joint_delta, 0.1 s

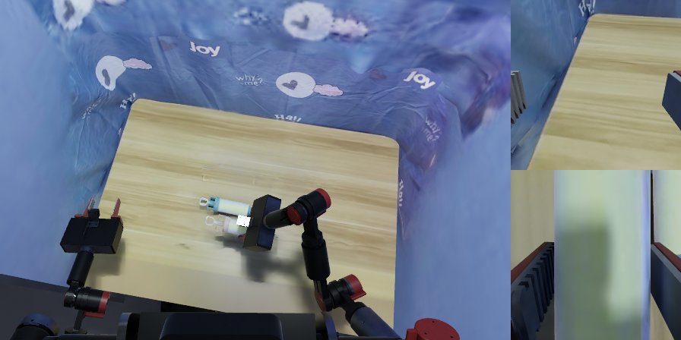R joints 127 -109 -104 -92 16 117 -46, 323 -21 125, 9 41 -91, 98 -22 0, 44. L joints -50 -88 106 -141 27 35 -19, 392 398 134, 93 -2 -37, -2 -100 0, 70. Camera 62 -34 1238, 37 -1 -93, 1 -100 2

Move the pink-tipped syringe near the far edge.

R500499499506498478532456
